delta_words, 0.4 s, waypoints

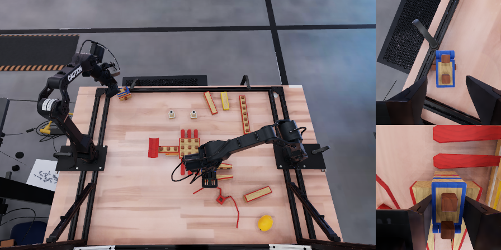R 87 962 229, -1 100 -1, 0 1 100, 31. L -353 917 634, 31 94 14, 41 0 -91, 49. Camera 1024, 0 91 42, 100 0 0

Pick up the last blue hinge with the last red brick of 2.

R down 8 ccw 1 tipright 1 close 31 L down 1 tipaway 0
